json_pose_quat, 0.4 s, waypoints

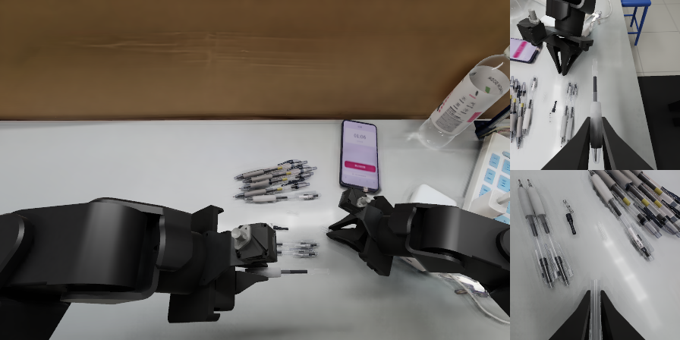R 520 -64 13, 29 56 -78, 89 -46 0, 10. L 441 82 140, -2 -75 -66, -100 3 -1, 11. Camera 384 106 485, 48 -7 -87, -5 -100 5
{"right": {"position": [0.520, -0.064, 0.013], "rotation": [0.172, -0.805, -0.490, -0.287], "gripper": 0.010}, "left": {"position": [0.441, 0.082, 0.140], "rotation": [0.296, 0.632, -0.655, 0.291], "gripper": 0.011}}

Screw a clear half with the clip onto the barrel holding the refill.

{"right": {"position": [0.519, -0.066, 0.024], "rotation": [0.171, -0.804, -0.491, -0.288], "gripper": 0.003}, "left": {"position": [0.440, 0.082, 0.140], "gripper": 0.005}}
